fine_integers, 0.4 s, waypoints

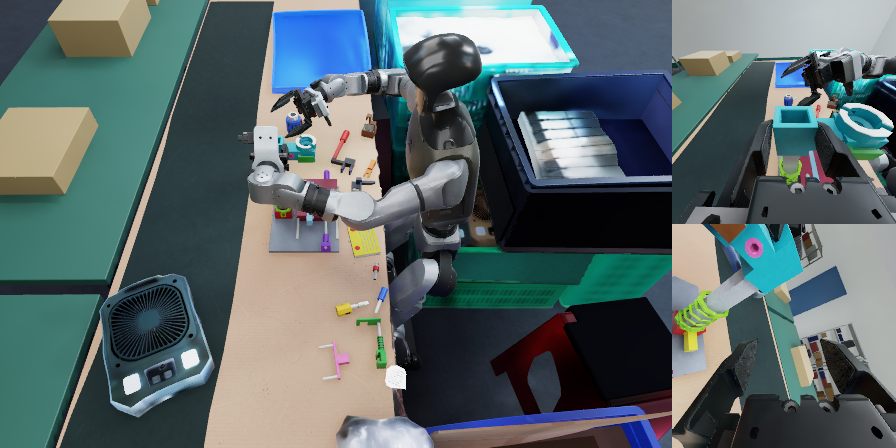R 350 -141 233, 78 61 -16, 40 -28 87, 69. L 362 -29 264, -5 -97 -25, -100 5 -1, 42. Camera 260 737 948, -3 -61 -79, -100 5 0
34973,-14104,23273,14195,16959,18329,6850,36182,-2903,26355,13487,-14257,10535,4191

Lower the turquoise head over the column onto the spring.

34980,-14130,23261,14206,16955,18323,6942,36126,-2952,25250,13502,-14288,10529,0
